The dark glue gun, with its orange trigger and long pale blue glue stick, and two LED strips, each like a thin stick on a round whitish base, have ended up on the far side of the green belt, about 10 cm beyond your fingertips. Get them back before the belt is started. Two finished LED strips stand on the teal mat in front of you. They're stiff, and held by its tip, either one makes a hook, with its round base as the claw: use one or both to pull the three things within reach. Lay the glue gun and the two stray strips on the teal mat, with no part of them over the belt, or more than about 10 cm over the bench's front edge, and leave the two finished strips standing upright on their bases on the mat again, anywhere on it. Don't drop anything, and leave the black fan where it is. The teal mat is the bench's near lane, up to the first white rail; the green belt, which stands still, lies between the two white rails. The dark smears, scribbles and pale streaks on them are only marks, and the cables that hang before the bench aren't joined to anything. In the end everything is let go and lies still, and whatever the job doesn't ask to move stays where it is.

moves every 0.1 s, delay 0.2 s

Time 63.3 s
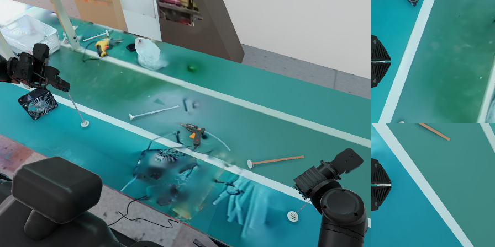C553 R606691311537592517542499409003e549641231 L364689439504590543600500492002e312645349

R503498492e500501500
R501500497
hold
hold
hold
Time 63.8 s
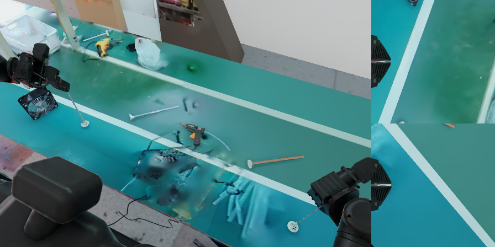C553 R607690307533593515539500408003e549641230 L364689439504590543600500492002e312645349

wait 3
R500502500 L500503500
R500504500 L500505500
R501506499 L499506500
R501506499 L499506500
R500506499 L500505500
R500505499 L500505500
